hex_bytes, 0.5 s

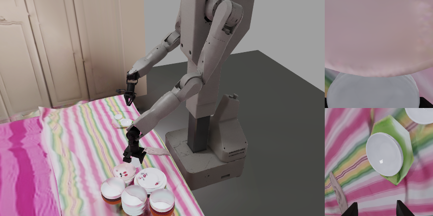R -243 1185 1780, -12 76 -64, 22 65 73, 35. L -164 1277 1303, 1 100 0, -93 1 38, 78. Base. Camera 1315, 0 56 83, 100 0 0

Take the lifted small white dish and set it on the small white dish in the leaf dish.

6A45CBA588C59D671898B83C8775B17498997DB2FE800800800
